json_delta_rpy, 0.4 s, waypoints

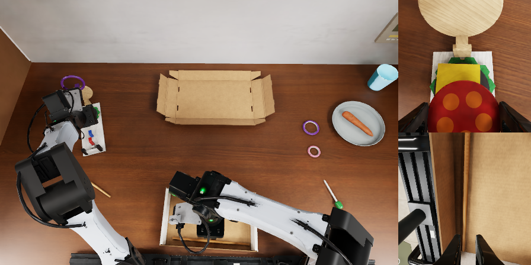R 103 36 112, -25 1 -97, 97 -4 -25, 14. L 483 482 66, 63 18 -76, 28 -96 1, 57. Camera 42 55 868, 42 2 -91, 2 -100 -1

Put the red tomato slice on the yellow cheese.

{"right": {"position": {"x": -0.1, "y": 0.1, "z": 0.0}, "rotation": {"roll": 0.1, "pitch": 0.0, "yaw": 0.0}, "grip": 0.14}, "left": {"position": {"x": 22.7, "y": 8.6, "z": -13.1}, "rotation": {"roll": 0.2, "pitch": 0.2, "yaw": 0.0}, "grip": 0.53}}
